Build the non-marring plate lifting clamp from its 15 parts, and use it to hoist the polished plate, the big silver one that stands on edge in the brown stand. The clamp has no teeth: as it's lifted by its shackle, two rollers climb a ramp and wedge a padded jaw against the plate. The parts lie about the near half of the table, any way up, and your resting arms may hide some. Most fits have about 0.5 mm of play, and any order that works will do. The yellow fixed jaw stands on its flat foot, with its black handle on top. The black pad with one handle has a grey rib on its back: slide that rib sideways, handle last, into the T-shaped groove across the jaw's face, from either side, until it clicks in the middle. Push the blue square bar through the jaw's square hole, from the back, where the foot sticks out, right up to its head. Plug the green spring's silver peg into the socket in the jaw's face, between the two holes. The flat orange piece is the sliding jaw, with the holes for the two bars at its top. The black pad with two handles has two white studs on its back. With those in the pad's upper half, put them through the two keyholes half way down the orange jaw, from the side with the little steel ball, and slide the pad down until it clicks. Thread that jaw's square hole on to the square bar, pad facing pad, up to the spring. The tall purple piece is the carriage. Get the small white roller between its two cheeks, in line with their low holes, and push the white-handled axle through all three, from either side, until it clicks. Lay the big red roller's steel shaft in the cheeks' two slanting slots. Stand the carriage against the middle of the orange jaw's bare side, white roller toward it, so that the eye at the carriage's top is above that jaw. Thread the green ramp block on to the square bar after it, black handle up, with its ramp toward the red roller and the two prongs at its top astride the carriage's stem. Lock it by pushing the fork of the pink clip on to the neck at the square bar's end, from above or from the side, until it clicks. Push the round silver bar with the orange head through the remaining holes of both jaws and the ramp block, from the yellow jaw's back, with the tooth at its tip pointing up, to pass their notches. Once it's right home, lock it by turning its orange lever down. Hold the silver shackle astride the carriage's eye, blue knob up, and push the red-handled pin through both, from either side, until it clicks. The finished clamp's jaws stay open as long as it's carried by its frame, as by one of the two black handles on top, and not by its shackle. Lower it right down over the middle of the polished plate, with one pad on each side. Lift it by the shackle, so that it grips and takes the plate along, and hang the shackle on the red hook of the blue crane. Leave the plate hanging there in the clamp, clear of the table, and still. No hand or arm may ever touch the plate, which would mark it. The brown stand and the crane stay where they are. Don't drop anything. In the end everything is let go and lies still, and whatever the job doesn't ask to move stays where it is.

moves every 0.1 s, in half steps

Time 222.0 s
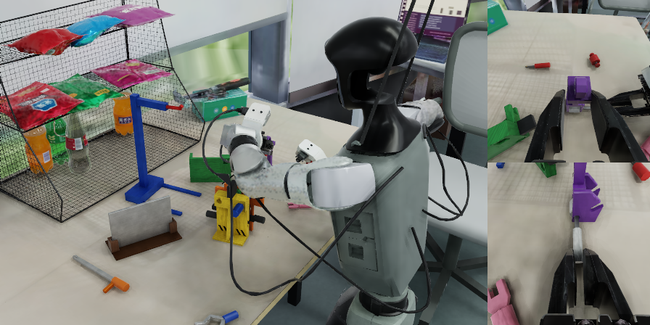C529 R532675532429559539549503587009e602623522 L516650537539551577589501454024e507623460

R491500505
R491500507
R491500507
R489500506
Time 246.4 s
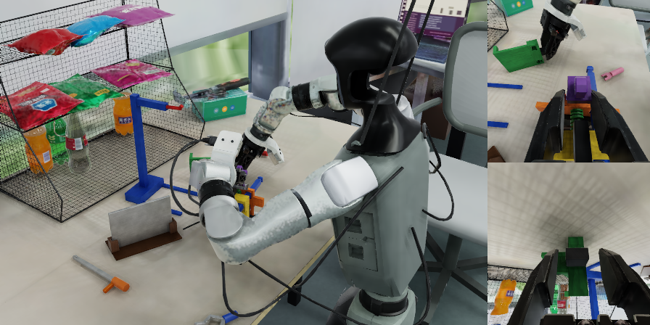C529 R496670543450587502498500400044e555610526 L499646494528550582594500467024e497625414

R495510503 L500510498
R495510503 L500508498
R497504504 L501510496
L503510496
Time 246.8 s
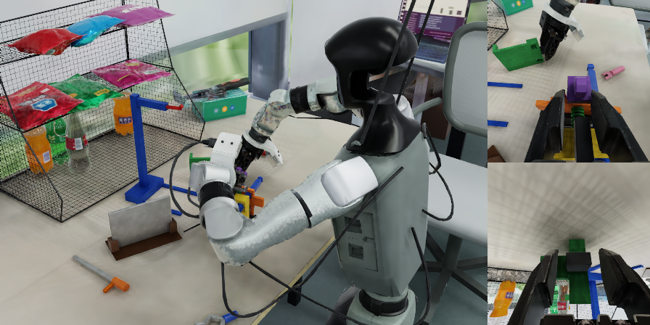C529 R495671543450587502497500400044e554611526 L499647493528550582594500467024e497625414

L501512496
L500512498
R502500502502500498460 L500508498
R500500500502500498460 L502506498
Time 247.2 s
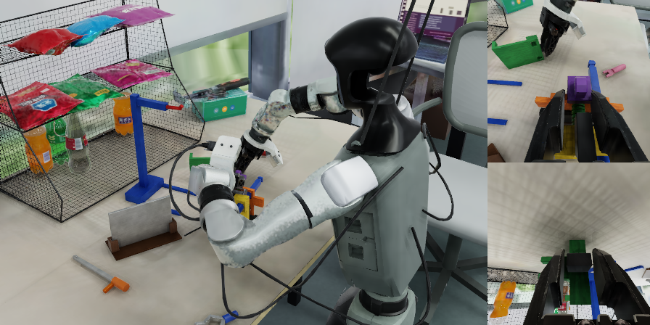C529 R495671544450587502497501400026e554611526 L499648493528551582595500467024e497625414

R500498500502500500470 L504504501
R498498498500500500479 L504504501
R498498498500500500479 L504504501
R498498500500500500479 L504502501
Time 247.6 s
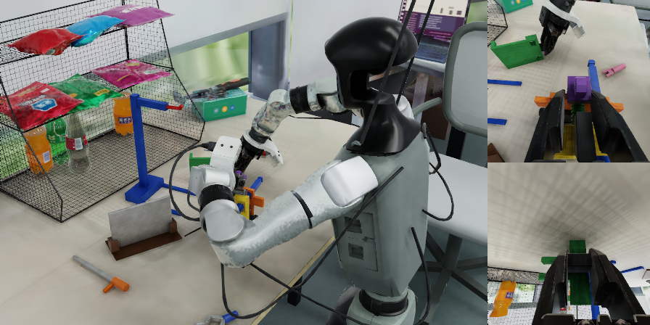C529 R495671544450587503497501400022e554611526 L499648493528551581595500467024e497626414

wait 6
L498502498
L498504498
L497504495
L497506495
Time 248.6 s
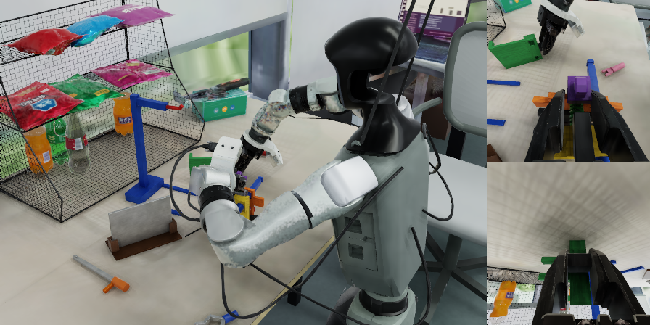C529 R495671544451587503497502400022e554611526 L499649493529551581594500466024e497626414

L497506495
L496506497
L496506497
L496506497
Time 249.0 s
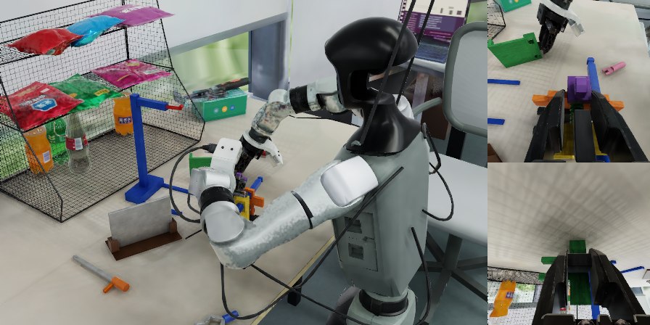C529 R495671544451587503497502400022e554611526 L499649492528551581594501467024e497626413

L498504498
hold
hold
hold
hold
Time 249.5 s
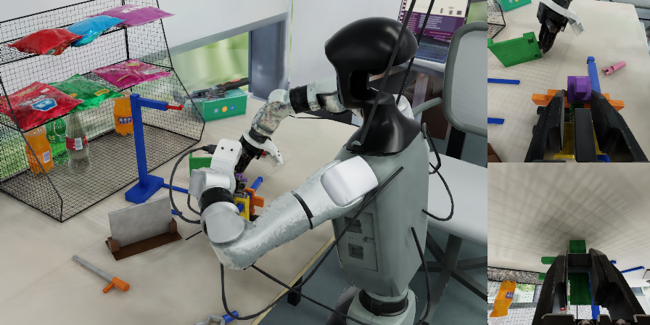C529 R495671544450587503497502400022e554611526 L499650492529551581594500467024e497626413

hold
L498502498500500502514
L498502500500500502513
L498502500500500502511
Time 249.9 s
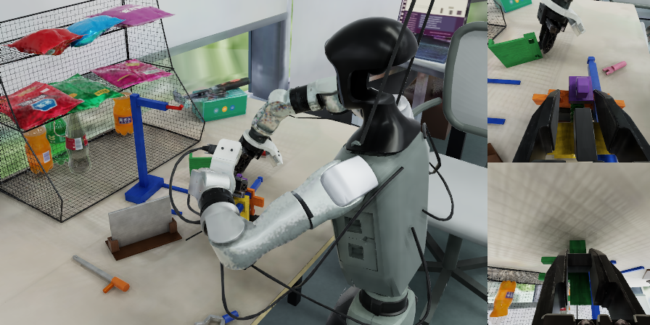C529 R495671544450587503497502400022e554610526 L499650492528551581594501467035e498626413

hold
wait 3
R502474500 L492488483
R502446500 L487474466
R505454495490508501490 L479458448502496498500
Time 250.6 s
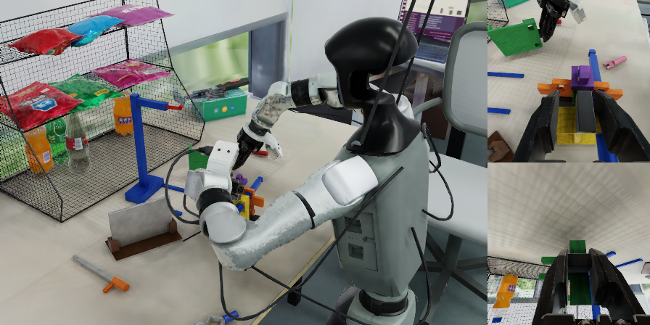C529 R495665544450586503497502400022e555608526 L497648488527553581595502468035e498624410

R504476486481518503490 L482448445505496495500
R506492487479520503490 L481452449505496497500
R506494489477524505490 L490470444509496497509
R506500487473526504490 L498490435509494497509
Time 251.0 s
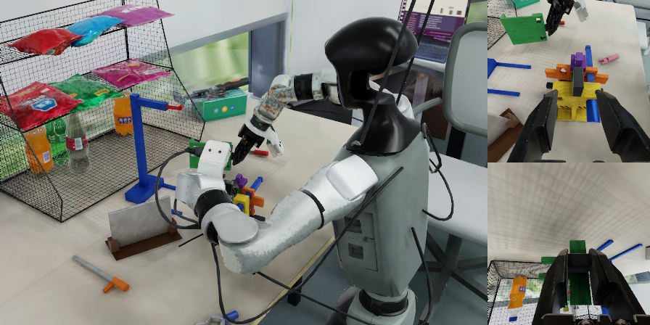C529 R496663543448586500485491402022e557606527 L494644476525552582596499472041e502618401

R504502488477522505490 L502494448509496497505
R504498488475524506490 L507506467510506503500
R505498491473530506490 L510530473503510505500
R504496484469534507490 L507544481499508506500
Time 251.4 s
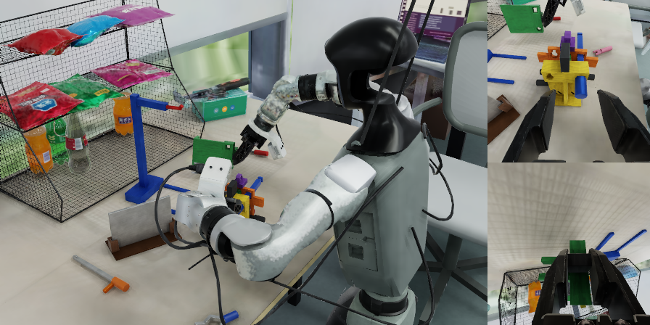C529 R497663542446584498469478407022e560608528 L495648469526550582595500470044e506617395

R503494482466534509490 L507540497497506506500
R501492480466534511490 L506526503
R499490480466536511490 L502514500
R499488480466536511490 L500504498
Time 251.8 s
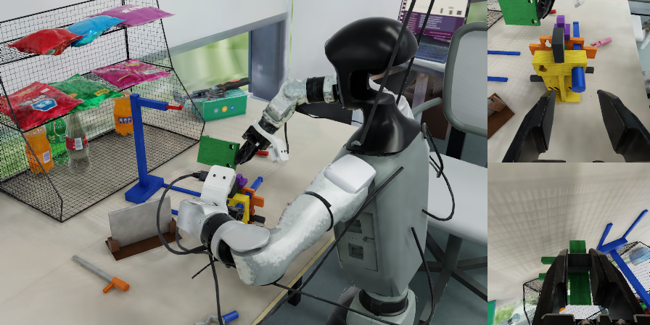C529 R499663540441581496452461422022e564610530 L496652469528552581594501467044e506619396

R497484477466534513490
R499484480466534513490
R499482480468534513490
R499478478468536513490
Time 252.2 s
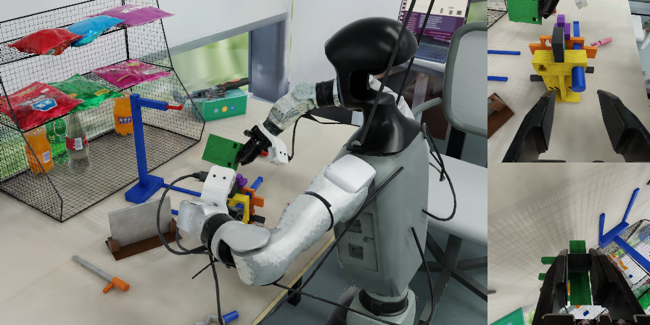C529 R500661538436577495440446442022e570611531 L496652469527552581594501467044e506619396

R501476478468536513490
R501474478467536515490
R501474480469536516490
R501472480469536516490
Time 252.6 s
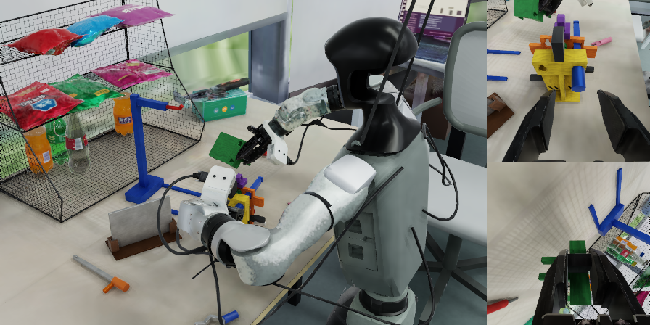C529 R501658536430571498434433466022e577612531 L496652469527552581595501467044e506619396

R501470480469536516490
R503468482469536516490
R505468482469534516490
R507472481469534516490
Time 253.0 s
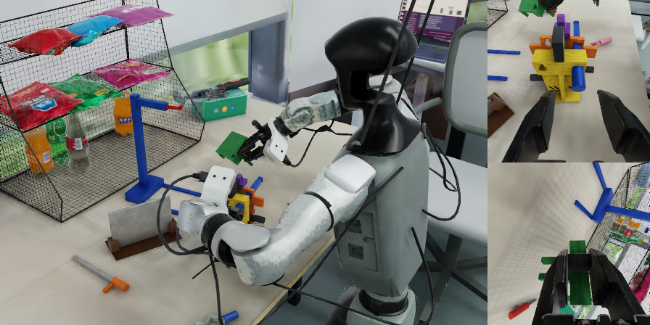C529 R502654533424565502435425493022e581612531 L496652469527552581595501467044e506619396

R505472481469534516490
R505472481469534518490
R505472482469532518490
R508474485469532516490
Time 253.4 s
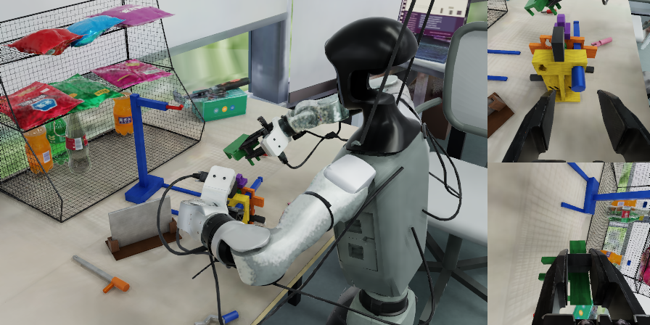C529 R503650530420559508443420520022e584612531 L496652469527552581595501467044e506619396

R506474485469532516490
R508478485467532515490
R506482485467530517490
R507482483467528517490e505528497
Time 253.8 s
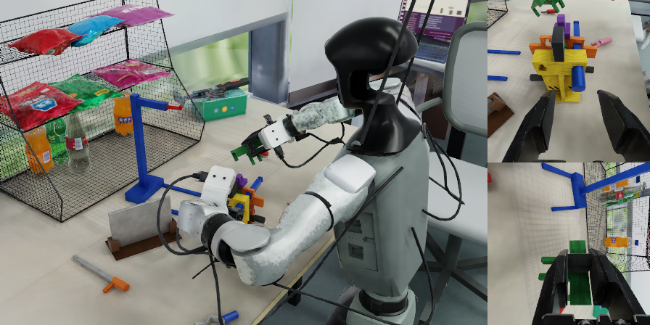C529 R504648528417555513456423546022e584614530 L496652469527552581595501467044e506619396

R505484482467528517490e503534496
R504482484467528517490
R504480488467528517490
R508486487465528515490
